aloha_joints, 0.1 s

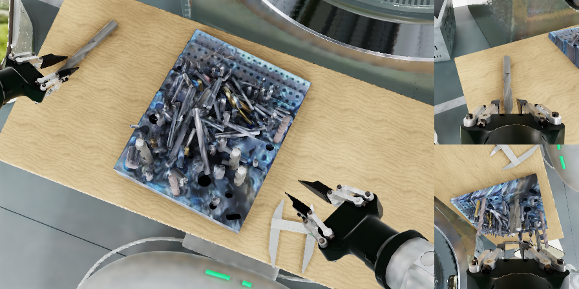R joints 52 18 -92 140 -93 30 -5, 329 -33 491, 31 64 -70, -90 44 1, 23. L joints 140 5 -60 -97 -76 -5 5, 446 408 265, 65 -29 -71, -40 -91 0, 28. Camera 202 34 1221, 20 7 -98, 34 -94 0
[2.440, 0.080, -1.053, -1.699, -1.333, -0.085, 0.090, 0.29, 0.903, 0.317, -1.614, 2.446, -1.631, 0.524, -0.082, 0.24]

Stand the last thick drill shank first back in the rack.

[2.448, 0.082, -1.049, -1.694, -1.334, -0.098, 0.090, 0.00, 0.903, 0.317, -1.614, 2.446, -1.631, 0.524, -0.082, 0.25]
